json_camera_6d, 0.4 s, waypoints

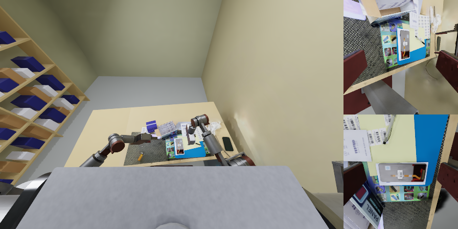R 153 231 890, 0 60 80, 7 80 -59, 84. L -161 212 804, 64 22 74, 75 -40 -53, 83. Base. Camera 1015, 0 -60 -80
{"right": {"position": [0.153, 0.231, 0.890], "rotation": [0.997, -0.058, 0.041, 0.071, 0.801, -0.594], "gripper": 0.084}, "left": {"position": [-0.161, 0.212, 0.804], "rotation": [-0.178, -0.889, 0.421, 0.747, -0.401, -0.531], "gripper": 0.083}, "base": [0.000, 0.000, 0.000]}

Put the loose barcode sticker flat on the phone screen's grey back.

{"done": true}
